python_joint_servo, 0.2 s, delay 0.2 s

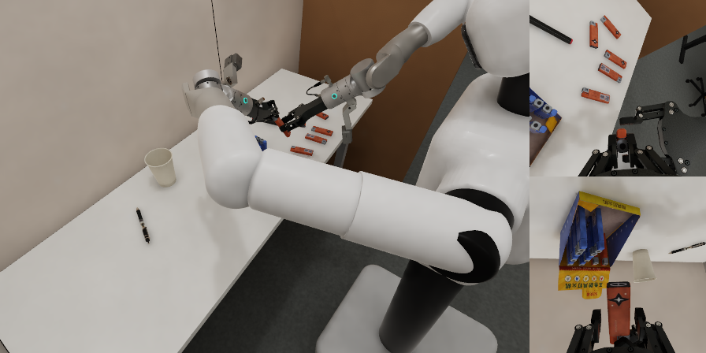R joints 117 45 -124 -120 -59 -5 35, 476 -50 200, 66 43 -61, -49 87 9, 39. L joints -104 23 111 -60 -108 51 -41, 505 -30 225, -9 -76 -64, -66 -43 61, 12. Camera 64 535 750, 44 -51 -74, -77 -64 -1
right.servo_j([2.041, 0.793, -2.164, -2.089, -1.037, -0.085, 0.608])
right.gripper.move(0.039)
left.servo_j([-1.811, 0.409, 1.937, -1.055, -1.886, 0.896, -0.723])
left.gripper.move(0.012)

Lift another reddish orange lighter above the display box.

right.servo_j([2.129, 0.961, -2.200, -2.174, -1.029, -0.215, 0.574])
right.gripper.move(0.040)
left.servo_j([-1.840, 0.393, 1.999, -1.022, -1.914, 0.875, -0.743])
left.gripper.move(0.000)
